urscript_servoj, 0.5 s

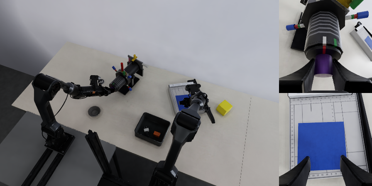R joints -6 115 -76 29 35 -56, 466 -314 93, 43 21 -88, 45 -89 0, 51. L joints -4 101 -31 45 -39 -57, 372 162 102, 68 -50 -53, -22 -83 51, 28. Camera -275 -278 1154, 54 21 -82, 36 -93 0
servoj([-0.1071, 2.0038, -1.3322, 0.5121, 0.6177, -0.9793]) # right
rq_move(125) # right
servoj([-0.0616, 1.7634, -0.5491, 0.7788, -0.6780, -0.9864]) # left
rq_move(184) # left

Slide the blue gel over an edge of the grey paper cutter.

servoj([0.0330, 2.3014, -1.8341, 0.3506, 0.7653, -0.6822]) # right
rq_move(127) # right
servoj([-0.2473, 1.6987, -0.5625, 0.2971, -0.4417, -0.4585]) # left
rq_move(255) # left
